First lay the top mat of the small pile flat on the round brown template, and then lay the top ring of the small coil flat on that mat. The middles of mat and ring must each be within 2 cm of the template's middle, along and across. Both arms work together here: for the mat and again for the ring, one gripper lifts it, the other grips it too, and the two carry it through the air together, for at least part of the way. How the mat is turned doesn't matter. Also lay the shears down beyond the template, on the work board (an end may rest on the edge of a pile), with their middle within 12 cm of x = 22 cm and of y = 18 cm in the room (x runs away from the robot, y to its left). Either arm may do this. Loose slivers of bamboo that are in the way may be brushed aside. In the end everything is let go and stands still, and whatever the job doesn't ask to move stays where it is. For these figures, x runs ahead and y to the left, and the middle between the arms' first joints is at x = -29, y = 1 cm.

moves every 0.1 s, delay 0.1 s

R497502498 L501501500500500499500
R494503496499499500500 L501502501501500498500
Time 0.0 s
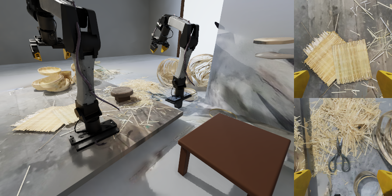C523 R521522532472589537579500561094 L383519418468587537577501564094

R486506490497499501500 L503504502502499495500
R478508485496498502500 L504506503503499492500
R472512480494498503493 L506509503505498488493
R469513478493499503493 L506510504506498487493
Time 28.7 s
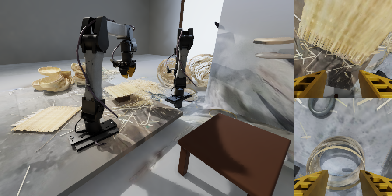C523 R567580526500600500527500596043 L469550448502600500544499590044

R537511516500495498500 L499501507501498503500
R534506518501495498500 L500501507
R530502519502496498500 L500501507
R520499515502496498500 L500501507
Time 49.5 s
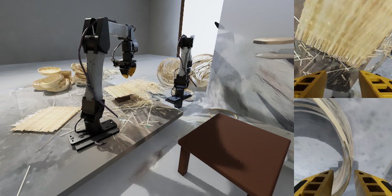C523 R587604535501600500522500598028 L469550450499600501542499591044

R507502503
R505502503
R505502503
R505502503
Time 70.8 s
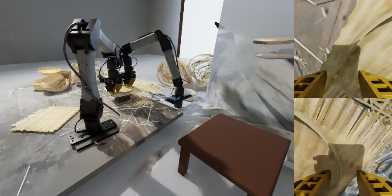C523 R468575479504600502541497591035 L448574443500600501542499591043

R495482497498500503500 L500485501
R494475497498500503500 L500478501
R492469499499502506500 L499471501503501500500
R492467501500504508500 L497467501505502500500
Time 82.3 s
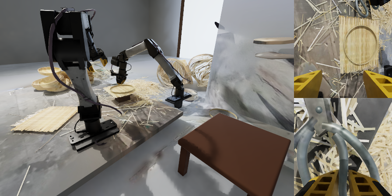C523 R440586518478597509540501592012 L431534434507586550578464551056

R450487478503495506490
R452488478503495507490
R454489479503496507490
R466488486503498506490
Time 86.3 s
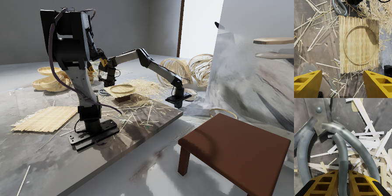C523 R418595506471595510531500595013 L431534434507586550578464551056

R501500500500500499514
R503499500
R502498500
R501498501
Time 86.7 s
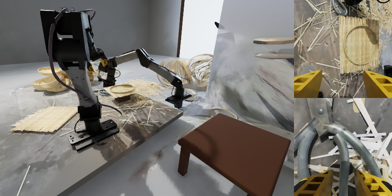C523 R417595506471595510531500595028 L431534434507586550578464551056

R501495501
R500493501
R499485501
R496478502
R493467503502500505500
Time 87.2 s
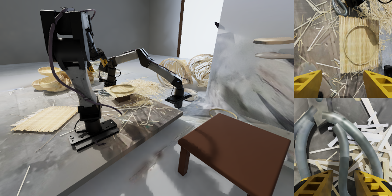C523 R421595505476597508531499595028 L431534434507586550578464551056

R491458504502500508500
R495451503503500510507
R497440502504500513507
R501428501505500516511
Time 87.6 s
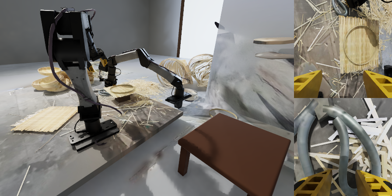C523 R422593505478597508530499595033 L431534434507586550578464551056

R504423501505500517508
R505428500505500516509
R506438500504500514505
R504451501504500511500
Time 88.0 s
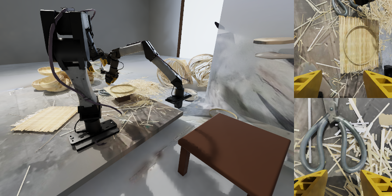C523 R425578504468594510530500595046 L431534434507586550578464551056

R502460501503500510500
R499466502503500509500
R498469502503500508500
R496469503503500508500
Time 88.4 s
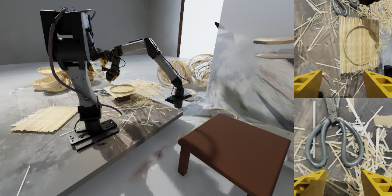C523 R427574503466593511530500595047 L431534434507586550578464551056

R496469503503500508500
R496469503503500508500
R496469503503500508500
R496472502502500507500
R498481502502500505500
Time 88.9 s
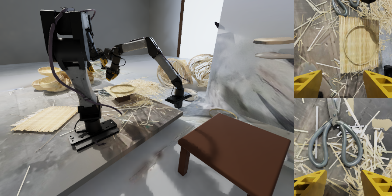C523 R426569503462592512530500595047 L431534434507586550578464551056

R498493502
hold
R501503501
R501503501
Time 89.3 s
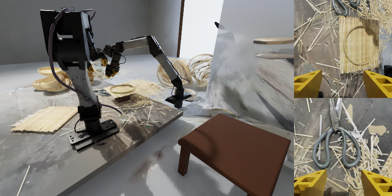C523 R425565504459590513530501595047 L431534434507586550578464551056

R501503501
R501503501
R501503501
R501503501
R500503501
R500502501
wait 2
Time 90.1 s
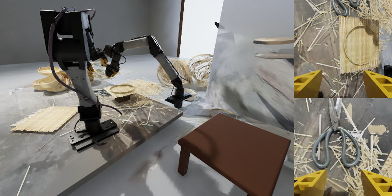C523 R425566504459590513531500595047 L431534434507586550578464551056

hold
hold
hold
hold
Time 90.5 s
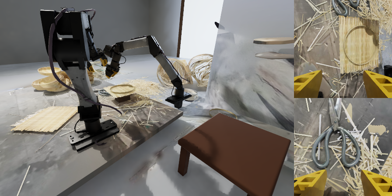C523 R425566504459590513531500595047 L431534434507586550578464551056

hold
hold
hold
hold
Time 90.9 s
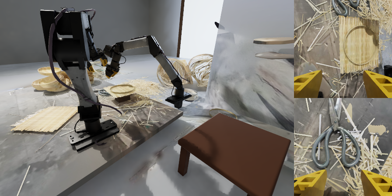C523 R425566504459590513530500595047 L431534434507586550578464551056

done
